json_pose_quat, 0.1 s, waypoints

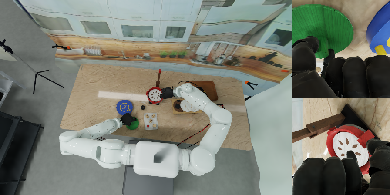R 520 -72 149, 25 -2 -97, -12 -99 -1, 30, tips -30 -114 187, -12 -158 201, -24 -119 108, -11 -113 98, 0 -120 88. L 285 189 30, -11 -23 -97, 88 -48 2, 19, tips -37 137 200, -30 159 192, -32 128 106, -16 126 95, -5 130 83. Camera -38 54 1332, 40 2 -92, 9 -100 1
{"right": {"position": [0.520, -0.072, 0.149], "rotation": [0.005, 0.990, -0.059, 0.127], "gripper": 0.030, "thumb": [-0.030, -0.114, 0.187], "index": [-0.012, -0.158, 0.201], "middle": [-0.024, -0.119, 0.108], "ring": [-0.011, -0.113, 0.098], "little": [0.000, -0.120, 0.088]}, "left": {"position": [0.285, 0.189, 0.030], "rotation": [0.073, 0.854, 0.505, -0.107], "gripper": 0.019, "thumb": [-0.037, 0.137, 0.200], "index": [-0.030, 0.159, 0.192], "middle": [-0.032, 0.128, 0.106], "ring": [-0.016, 0.126, 0.095], "little": [-0.005, 0.130, 0.083]}}

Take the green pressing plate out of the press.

{"right": {"rotation": [0.007, 0.989, -0.062, 0.133], "gripper": 0.029, "thumb": [-0.030, -0.114, 0.188]}, "left": {"rotation": [0.072, 0.854, 0.504, -0.108], "gripper": 0.007, "index": [-0.031, 0.159, 0.193]}}
